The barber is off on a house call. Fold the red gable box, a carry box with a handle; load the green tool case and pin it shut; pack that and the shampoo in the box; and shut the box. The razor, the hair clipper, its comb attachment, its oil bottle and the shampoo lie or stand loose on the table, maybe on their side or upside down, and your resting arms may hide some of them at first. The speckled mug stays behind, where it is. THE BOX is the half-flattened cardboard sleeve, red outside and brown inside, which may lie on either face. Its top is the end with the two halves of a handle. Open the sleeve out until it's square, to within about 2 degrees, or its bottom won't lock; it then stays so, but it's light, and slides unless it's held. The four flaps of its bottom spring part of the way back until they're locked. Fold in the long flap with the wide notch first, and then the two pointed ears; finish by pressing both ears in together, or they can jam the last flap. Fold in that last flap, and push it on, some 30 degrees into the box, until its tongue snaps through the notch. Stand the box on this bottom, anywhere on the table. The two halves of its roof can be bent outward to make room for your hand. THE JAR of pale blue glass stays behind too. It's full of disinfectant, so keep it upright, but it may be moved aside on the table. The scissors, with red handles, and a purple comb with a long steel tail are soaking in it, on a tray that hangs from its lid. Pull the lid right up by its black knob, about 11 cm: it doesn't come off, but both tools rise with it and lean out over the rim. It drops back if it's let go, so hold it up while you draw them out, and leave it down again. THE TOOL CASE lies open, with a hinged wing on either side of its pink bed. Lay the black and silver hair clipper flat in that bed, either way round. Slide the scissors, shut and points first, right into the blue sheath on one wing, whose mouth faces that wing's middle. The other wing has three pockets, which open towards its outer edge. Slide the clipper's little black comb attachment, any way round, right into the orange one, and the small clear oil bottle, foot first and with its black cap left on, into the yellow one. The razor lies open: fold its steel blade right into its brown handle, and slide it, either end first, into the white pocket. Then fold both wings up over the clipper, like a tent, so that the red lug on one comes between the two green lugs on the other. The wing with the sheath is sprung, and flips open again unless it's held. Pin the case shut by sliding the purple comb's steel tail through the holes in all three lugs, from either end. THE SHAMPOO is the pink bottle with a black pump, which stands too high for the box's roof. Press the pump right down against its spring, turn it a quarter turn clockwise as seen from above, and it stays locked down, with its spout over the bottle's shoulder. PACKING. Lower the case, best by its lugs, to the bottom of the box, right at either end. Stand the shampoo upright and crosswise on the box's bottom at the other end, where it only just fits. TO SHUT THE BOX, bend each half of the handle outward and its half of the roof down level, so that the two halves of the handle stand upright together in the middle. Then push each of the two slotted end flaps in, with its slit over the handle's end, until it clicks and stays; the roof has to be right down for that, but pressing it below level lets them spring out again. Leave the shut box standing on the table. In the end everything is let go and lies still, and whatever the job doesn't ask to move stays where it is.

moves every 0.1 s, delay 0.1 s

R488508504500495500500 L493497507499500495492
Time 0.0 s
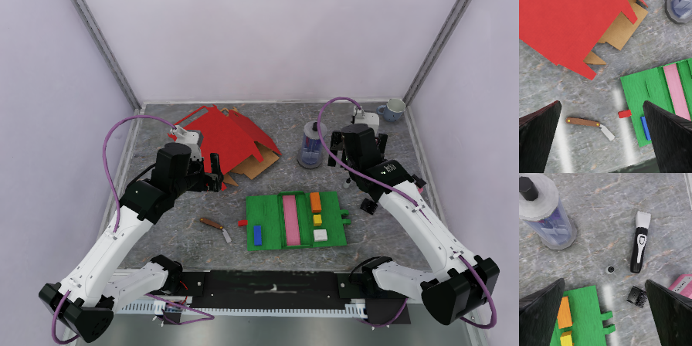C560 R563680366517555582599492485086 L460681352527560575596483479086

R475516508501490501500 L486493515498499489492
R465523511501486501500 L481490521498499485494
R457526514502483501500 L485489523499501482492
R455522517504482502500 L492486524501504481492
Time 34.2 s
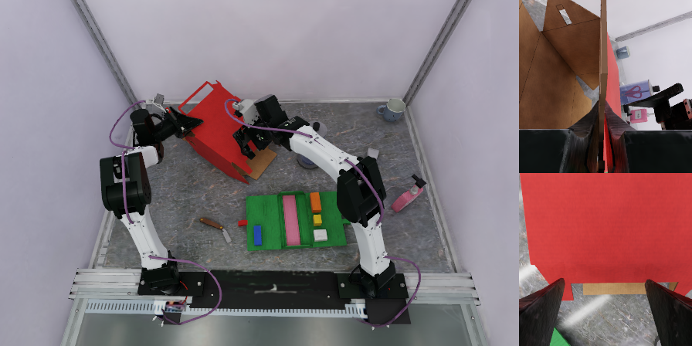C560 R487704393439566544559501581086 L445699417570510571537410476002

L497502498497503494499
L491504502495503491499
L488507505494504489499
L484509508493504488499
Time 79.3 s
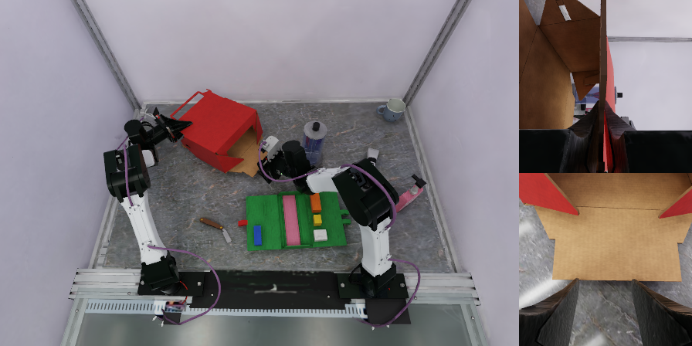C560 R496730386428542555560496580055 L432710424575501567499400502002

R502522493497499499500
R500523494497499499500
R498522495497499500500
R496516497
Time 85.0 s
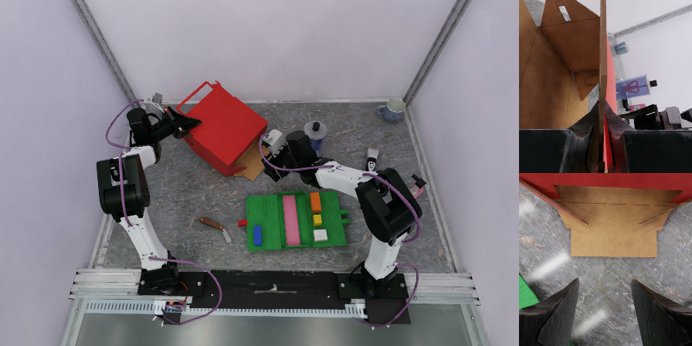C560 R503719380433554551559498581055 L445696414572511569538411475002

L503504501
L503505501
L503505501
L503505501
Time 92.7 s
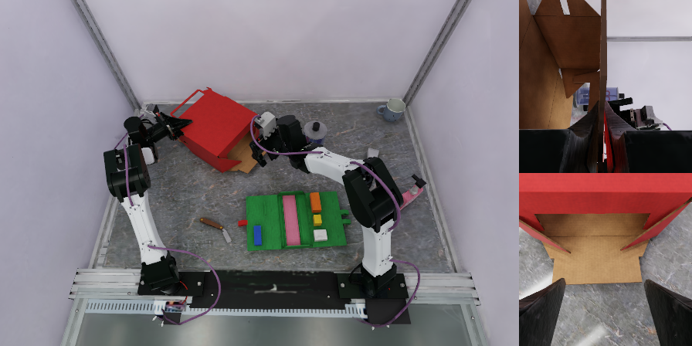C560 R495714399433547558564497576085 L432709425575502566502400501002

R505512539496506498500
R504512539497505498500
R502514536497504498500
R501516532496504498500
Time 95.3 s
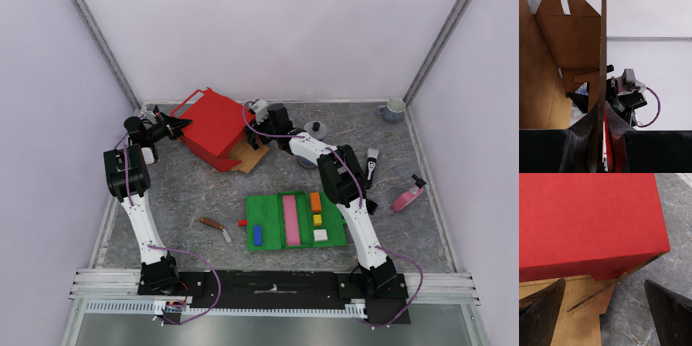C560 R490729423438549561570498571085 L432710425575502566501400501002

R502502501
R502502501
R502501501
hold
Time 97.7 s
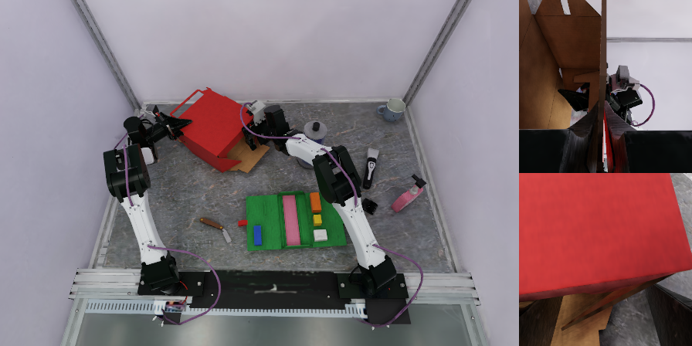C560 R488734426440549563572498570085 L432710425575502567501400501003

R489502487
R489501487
R490502487
R490501488
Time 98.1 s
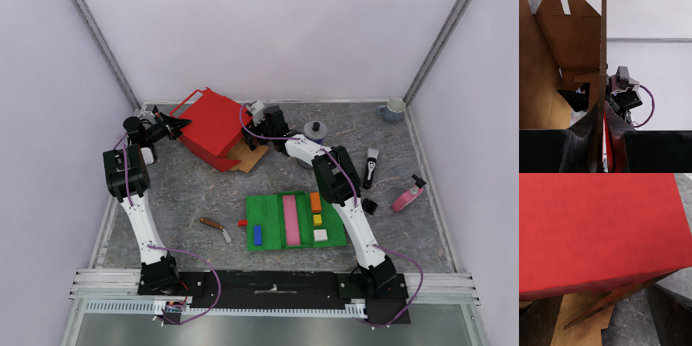C560 R487734425440549563572499570085 L431710425574502567501400502003

R492499490
R495498492 L502500500
R497496495 L503500500
R499495497 L503500500
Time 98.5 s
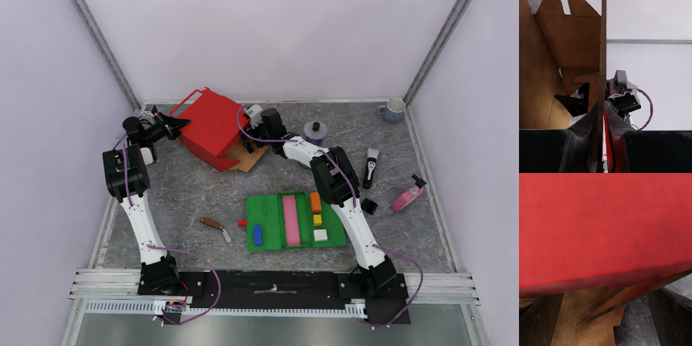C560 R485736423439550562571499571085 L431710426574502567501400502003

R500494499 L504500500
R501494499 L504500500
R501494499 L504500500
R501494500 L504500500
R502492501 L504500500
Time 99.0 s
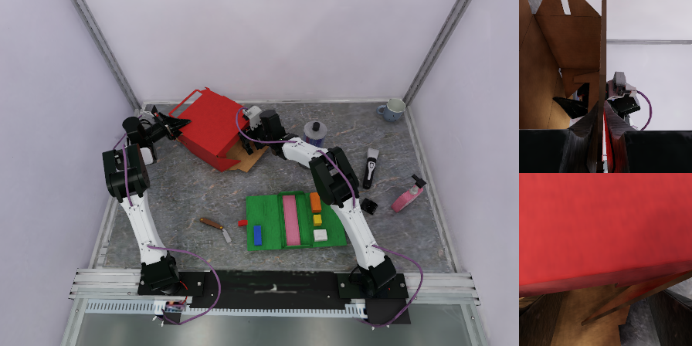C560 R484736422439550562571499571085 L431710426574502568501400502003

R502493502 L504500500
R502493502 L504500500
R502494502 L504500500
R502496502 L504500500
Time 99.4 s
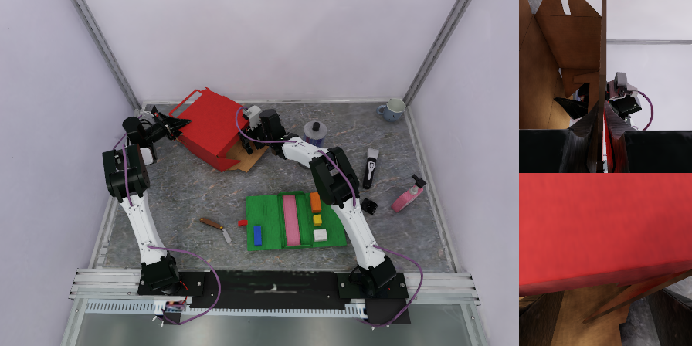C560 R484735422439550562571499571085 L431710426574502568501400502003

R502498502 L503500500
R502500502 L503500500
R501500502 L503500500
R501500502 L503500500
L503500500
R500501502501498501500 L503500500
R499501502502496502500 L503500500
R497501502503494503500 L503500500
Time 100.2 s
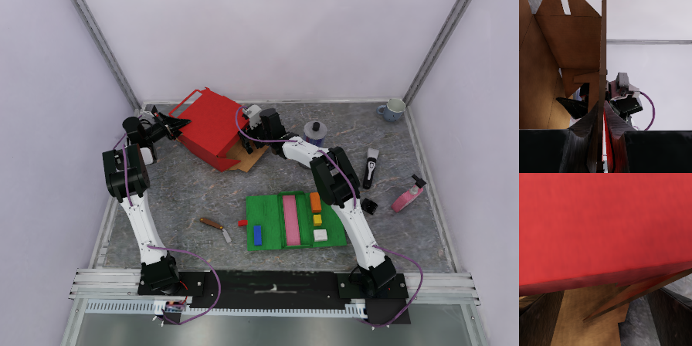C560 R484734422439550561570498571085 L431710426574502568501400502003

R495501502504492504500 L503500500
R494502503504492505500 L503500499
R494503504505491505500 L502500499
R493503503505493504500 L502500499
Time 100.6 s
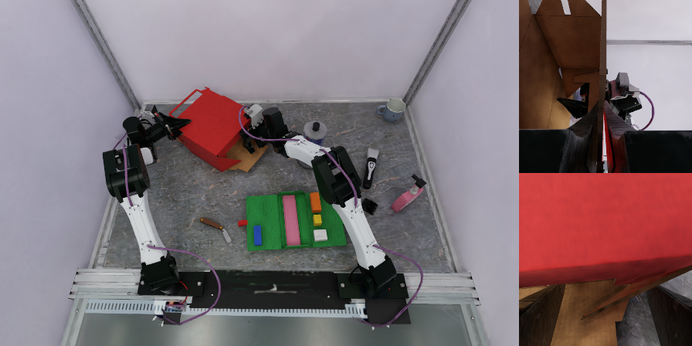C560 R485734422434548558566499575085 L431710426573502568501400502003

R493505503504495503500 L502500499
R493508500503497502500 L502500499
R492510498502498502500 L502500499
R491510497502498502500 L502500499
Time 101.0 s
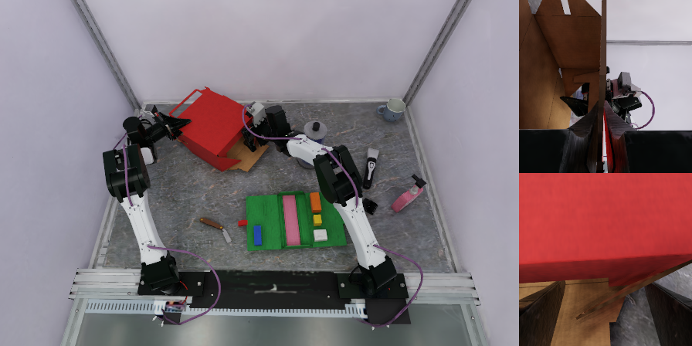C560 R486732423432546558564499576085 L431710426573502568501400502003

R491509496502498502500 L502500498
R490509494 L502500498
R489510493 L502500498
R489509492 L502500498
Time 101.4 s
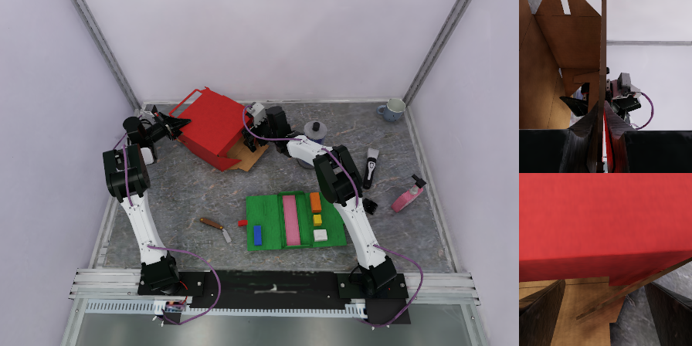C560 R485733424432544559564498576085 L431710426573502568501400502003

R489509492 L502500498
R489509492 L502500498
R489509492 L502500498
R489509492 L502500498
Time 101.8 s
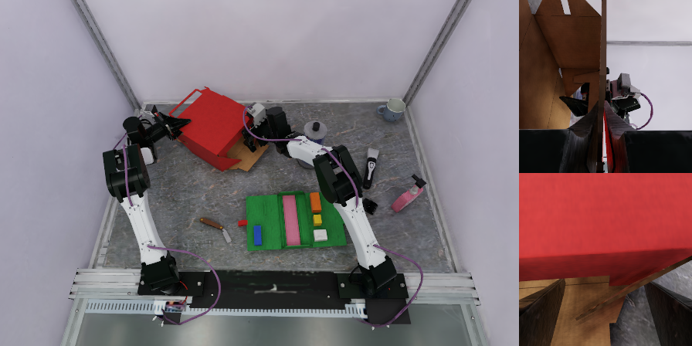C560 R485733424432544559564498576085 L431710426573502568501400502003

R489509492 L502500498
R490509492 L502500498
R490509492 L502500498
R491508492 L502500498
R491508492498498500500 L502500498
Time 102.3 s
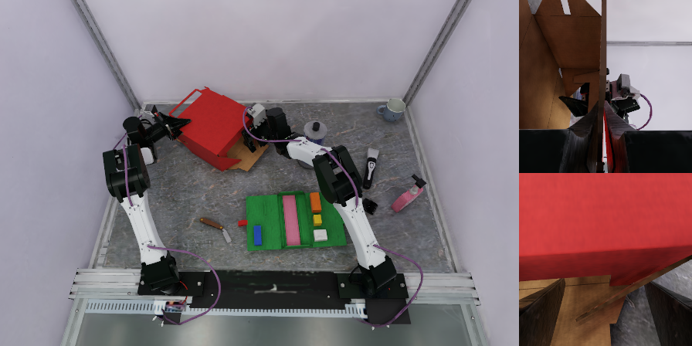C560 R485733424432543560565497576085 L431710426573502568501400502003

R491508492498497500500 L502500498
R491508492498497500500 L502500498
R491508492498497500500 L502500498
R491507492498497500500 L502500498
R490508491498497500500 L502500498
R489508489498497500500 L502500498
R489508488498497500500 L502500498
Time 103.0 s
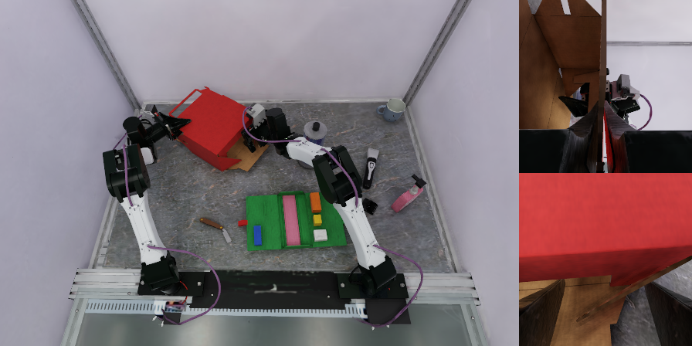C560 R485733424433543560565496576085 L431710426573502568501400502003

R488507486497497500500 L502500498
R488508486497496500500 L502500498
R488507486496496500500 L502500498
R488507486496496500500 L502500498
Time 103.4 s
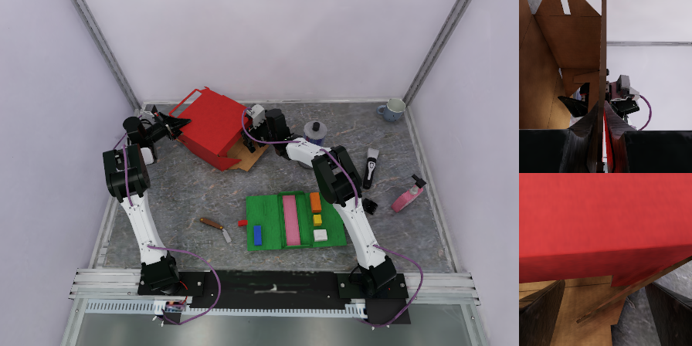C560 R485733424433542562566495575086 L431710426573502568501400502003

R488507486496496500500 L502500498
R488507486496496500500 L502500498
R488507486496496500500 L502500498
R488507486496495500500 L502500498
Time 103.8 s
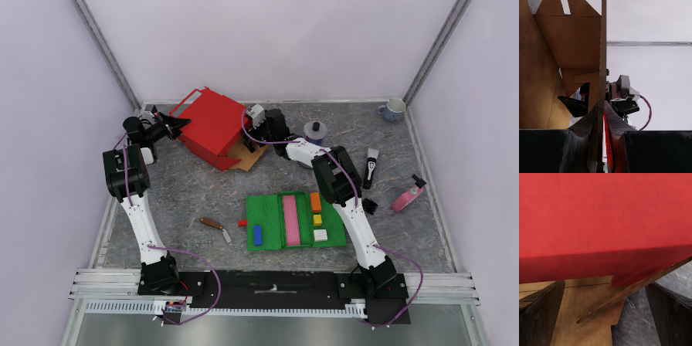C560 R485733424434542562566495575086 L431710426573502568501400502003

R488507486496495501500 L502500498
R487507485496495501500 L502500498
R487507483496495501500 L502500498
R486508482496495501500 L502500498
R485508481496495500500 L502500498
R485508481495495500500 L502500498
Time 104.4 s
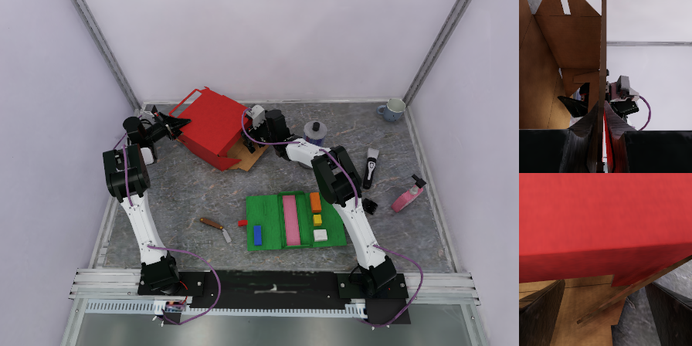C560 R485733424434541563567494574086 L431710426573502568501400502003

R485508481495495500500 L502500498
R486508481494495500500 L502500498
R486507481494494500500 L502500498
R486507481494494500500 L502500498
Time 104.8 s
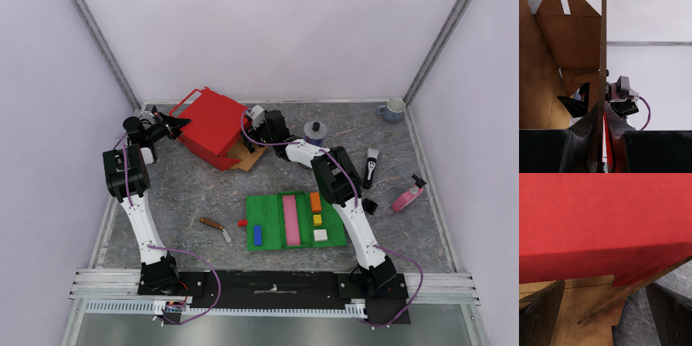C560 R485733424434541563567494574086 L431710426573502568501400502003

R486507481494494500500 L502500498
R485507481494494500500 L502500498
R486507482494494500500 L502500498
R486507482494494500500 L503500499
R486507482494494500500 L505500501
R486507482494494500500 L506500503
R486507482494494500500 L507500504
R486507482494494500500 L508500506
R486507482494494500500 L509500507
R486507482494494500500 L508500506
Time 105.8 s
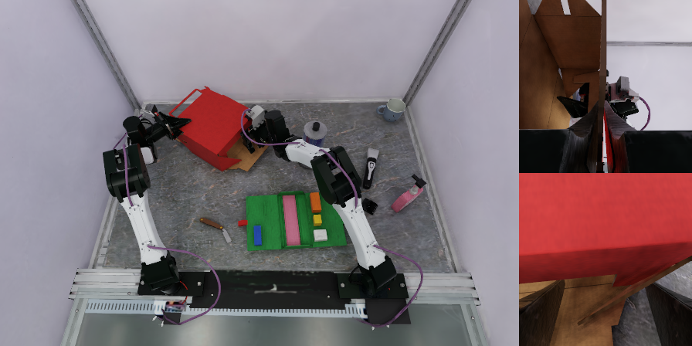C560 R485733424434541563567494574086 L431709427573502568501400502003

R486507482494494500500 L508501505
R486507482494495500500 L507500504
R487507482494495500500 L507500504
R487507482494495500500 L507501504
R487507483494495500500 L507501503
R487507483494494500500 L507501503
R487507483495494500500 L507501503
R490506486495494500500 L507501503
R493504490495494500500 L507501503
R496503493495494500500 L507501503
R499502496495494500500 L507501503
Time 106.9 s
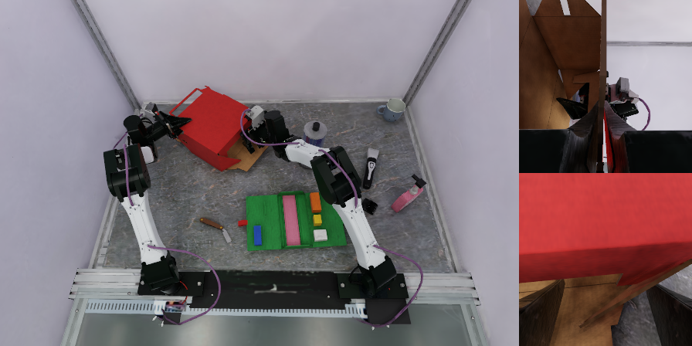C560 R485733424434541563567494574086 L431709427573502568501400502003

R502500500495495501500 L507501503
R505499504495495501500 L507501503
R506493503496495502500 L506501502
R508488504497496502500 L505501502
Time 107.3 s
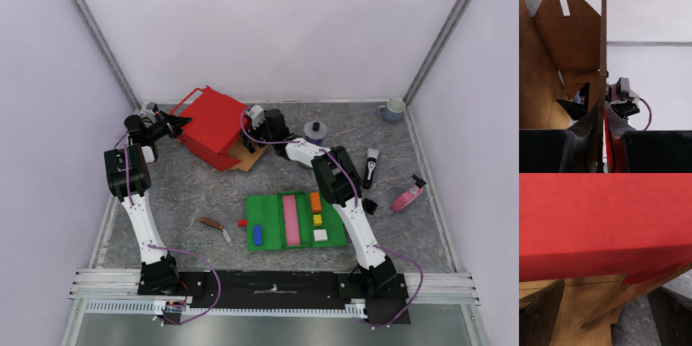C560 R485733423433544560565496576086 L432709428573502568502400502003

R510481503499497502500 L504501501
R511474501 L504501501
R514468499499499501500 L503500500
R515461498 L502500500
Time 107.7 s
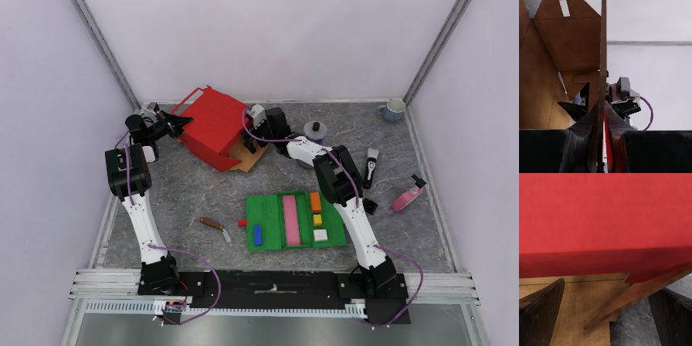C560 R486733421432547557564498577086 L433709428574502567502400502003

R519457497500499500500
R522453497501500499500 L497500502
R524451497502501499500 L495500502
R527452496503501498500 L493500503
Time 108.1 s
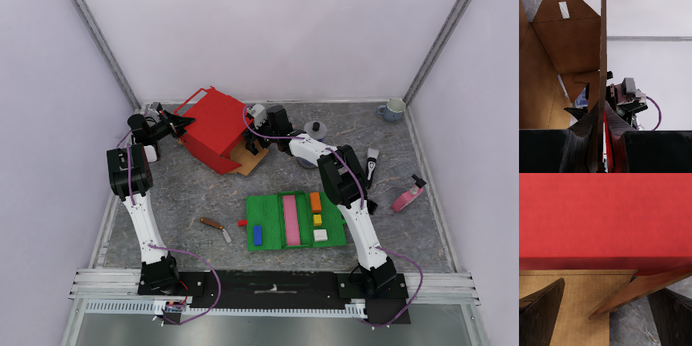C560 R488727415431551552561502579086 L435710427576502565502400501002

R523462491503502496500 L493500503
R519476484501503494500 L493500503
R513490477500503492500 L493500503
R510499475499504492500 L493500503
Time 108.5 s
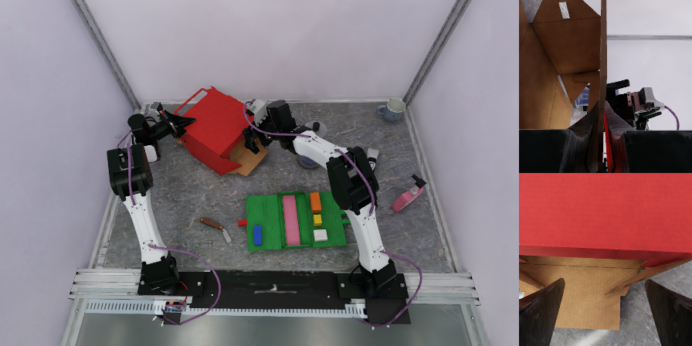C560 R486718406429551548557502582086 L435710427576502565502400501002

R515500489500506492500 L493500503
R519502499502508493500 L494500502
R522501507503510494500 L495499502
R524501511503510494500 L497499502
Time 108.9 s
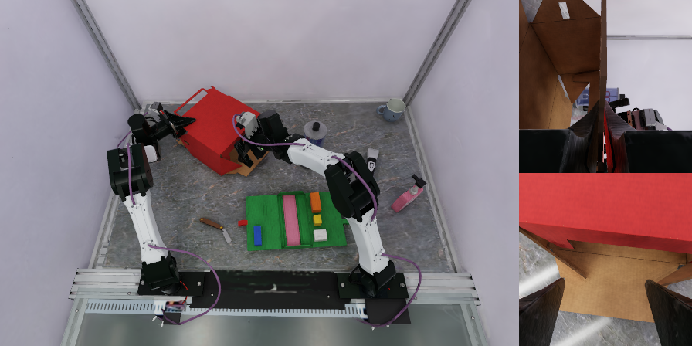C560 R482721395429556542553503585086 L435710427576502565502400501002

R523502519504510495500 L497499502
R521501524505510496500 L497500501
R522504527505510497500 L497499501
R523504527505510497500 L497500501
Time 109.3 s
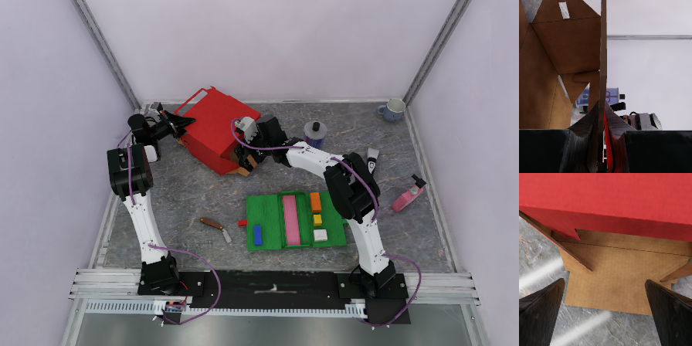C560 R482722393430558541553503585086 L435710427576502565502400501002

R523507527505510497500 L497500501
R523510527504510496500 L497500501
R522512527504510496500 L498500501
R522515528504510496500 L498499501
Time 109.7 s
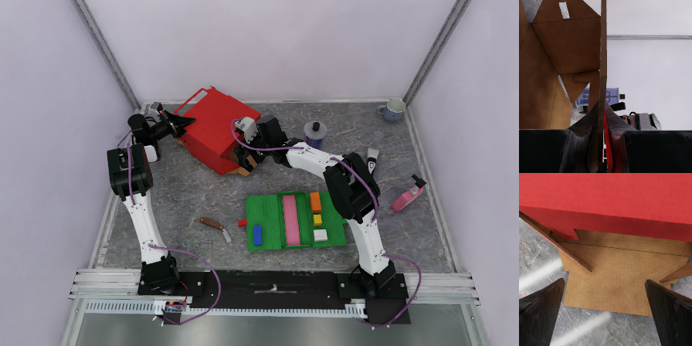C560 R482722393430557542553503585086 L435710427576502565502400501002

R521517528504510496500 L498500501
R522519527503510495500 L498500501
R522520526502510495500
R523519525502510495500
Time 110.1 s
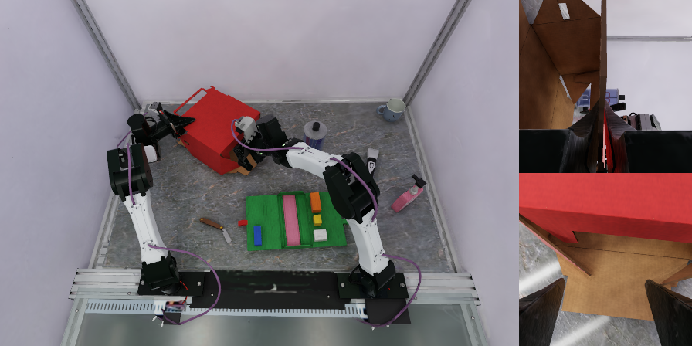C560 R481723394429556543553502585086 L435710428575502566502400501002

R523517525502510495500
R523515525502510495500
R523515525502510495500
R521514523502509496500
